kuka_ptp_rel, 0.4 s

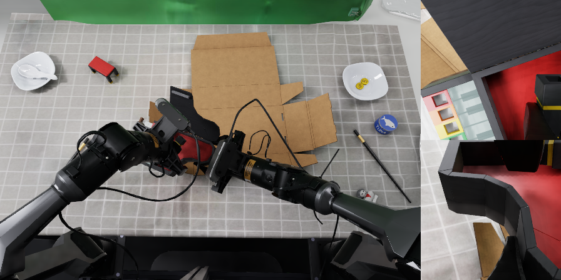R joints 49 83 -36 -36 -17 16, 223 31 144, 41 77 -48, 91 -37 18, 55. L joints -43 73 -60 -1 57 4, 225 100 176, 29 -27 -92, -70 -72 -1, 13. Camera 2 2 856, 34 2 -94, 2 -100 -2

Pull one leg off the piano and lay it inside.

R: PTP_REL {A1 0.00, A2 0.01, A3 0.00, A4 0.00, A5 0.01, A6 0.08}
R: GRIP(40.3)
L: PTP_REL {A1 0.15, A2 0.52, A3 2.56, A4 -0.22, A5 -3.58, A6 0.42}
L: GRIP(26.1)
